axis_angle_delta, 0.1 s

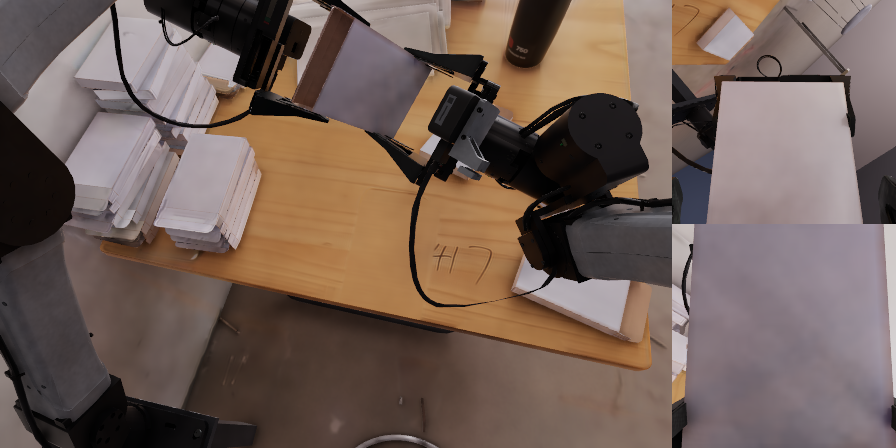R 380 34 220, 31 93 19, 67 -35 65, 86. L 385 97 247, -12 -92 -37, 68 -35 65, 97. Camera 63 1 546, 43 18 -88, 20 -98 -10

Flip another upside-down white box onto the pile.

right position: 0.0 0.0 0.0; rotation: -0.30 -0.93 0.23 0.1; gripper: 8.3
left position: 0.0 0.0 0.0; rotation: -0.13 -0.94 -0.31 0.2; gripper: 9.8
